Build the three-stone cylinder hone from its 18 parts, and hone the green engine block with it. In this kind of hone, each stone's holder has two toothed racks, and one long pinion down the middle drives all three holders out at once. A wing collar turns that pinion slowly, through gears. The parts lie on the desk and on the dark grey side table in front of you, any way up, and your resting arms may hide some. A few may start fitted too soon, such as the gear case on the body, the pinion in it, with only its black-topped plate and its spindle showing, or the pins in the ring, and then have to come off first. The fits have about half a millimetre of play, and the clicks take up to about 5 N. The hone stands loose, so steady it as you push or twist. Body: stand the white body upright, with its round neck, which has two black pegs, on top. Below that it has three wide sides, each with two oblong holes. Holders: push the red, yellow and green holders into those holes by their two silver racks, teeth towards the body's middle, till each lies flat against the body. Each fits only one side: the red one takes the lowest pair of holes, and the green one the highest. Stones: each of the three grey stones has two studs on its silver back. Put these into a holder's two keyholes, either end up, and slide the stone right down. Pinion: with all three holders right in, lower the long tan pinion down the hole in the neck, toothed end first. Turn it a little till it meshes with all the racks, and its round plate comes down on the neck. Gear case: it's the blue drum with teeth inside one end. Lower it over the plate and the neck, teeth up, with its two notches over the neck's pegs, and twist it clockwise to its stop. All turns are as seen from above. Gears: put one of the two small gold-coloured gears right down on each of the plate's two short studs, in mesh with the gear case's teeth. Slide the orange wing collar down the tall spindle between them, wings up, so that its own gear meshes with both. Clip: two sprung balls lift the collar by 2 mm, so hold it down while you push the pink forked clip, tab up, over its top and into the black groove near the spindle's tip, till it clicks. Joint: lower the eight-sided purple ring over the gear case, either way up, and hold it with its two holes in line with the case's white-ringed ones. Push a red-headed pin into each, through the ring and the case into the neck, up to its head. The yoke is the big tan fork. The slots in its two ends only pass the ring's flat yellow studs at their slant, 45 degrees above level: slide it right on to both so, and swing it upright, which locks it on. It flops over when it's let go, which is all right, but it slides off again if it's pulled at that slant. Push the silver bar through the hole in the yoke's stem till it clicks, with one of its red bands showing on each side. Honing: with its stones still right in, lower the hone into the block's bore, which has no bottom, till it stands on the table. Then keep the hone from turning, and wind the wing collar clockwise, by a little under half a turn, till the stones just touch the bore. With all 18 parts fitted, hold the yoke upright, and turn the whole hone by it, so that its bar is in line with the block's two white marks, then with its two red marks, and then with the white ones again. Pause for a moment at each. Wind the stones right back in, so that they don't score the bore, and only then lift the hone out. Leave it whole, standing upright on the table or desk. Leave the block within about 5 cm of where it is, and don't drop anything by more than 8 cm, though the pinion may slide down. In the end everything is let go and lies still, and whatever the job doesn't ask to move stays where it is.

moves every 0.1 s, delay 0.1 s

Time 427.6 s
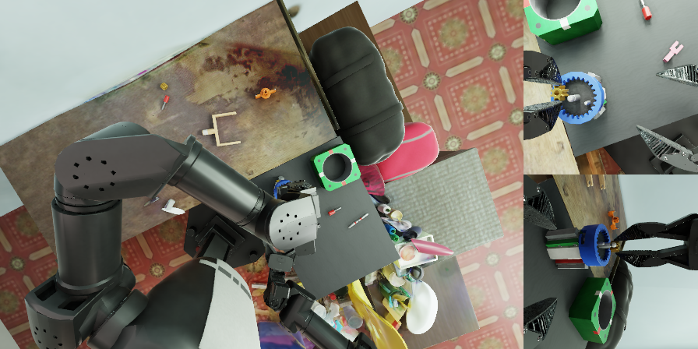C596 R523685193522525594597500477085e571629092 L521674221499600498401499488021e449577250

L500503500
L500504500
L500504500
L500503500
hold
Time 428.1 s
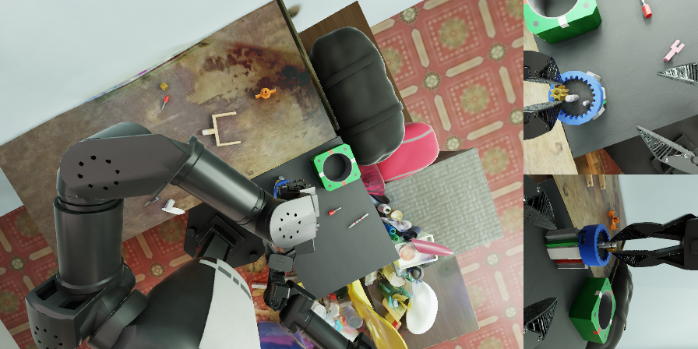C596 R523685193522525594597500477085e571629092 L521676221499600498401499488021e450578250

L501502500
L501502500
L500503500
L500503501
L500503501
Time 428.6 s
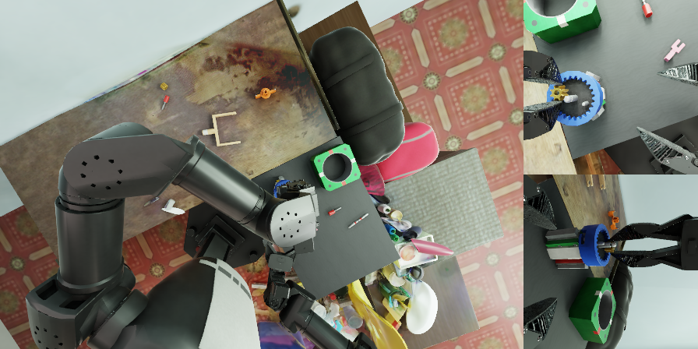C596 R523685193522525594597500477085e571629092 L521677221499600498401499488021e450579250

hold
L501501500
L501502500
L501503500
L500503500
L499503499
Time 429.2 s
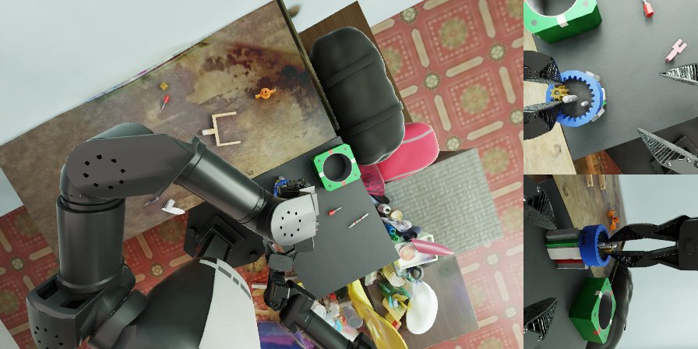C596 R523685193522525594597500477085e571629092 L522678222499600498401499488021e450579250

L499503499
L499503499
L499503499
L499503499
L498503499
L498503499
L498503499
L498503499
L498503499
L498503499
L498503499
L498503499
L498503499
L499501500
L500500500
L500500501500500500514
L500501500500500500511
L500501500500500500509
hold
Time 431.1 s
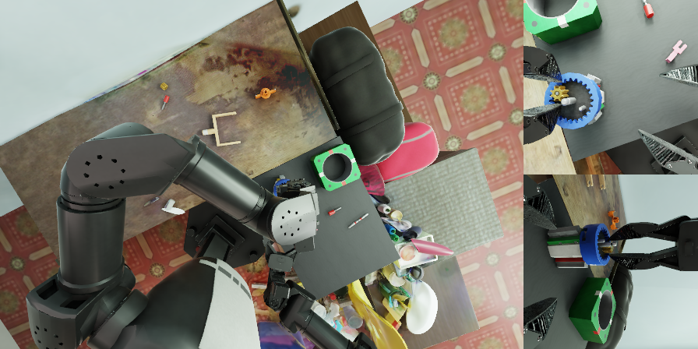C596 R523685193522525594597500477085e571629092 L522678222499600498401499488029e450579250

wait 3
L500496500
L500493500
L500488500
L500485500
L501484501
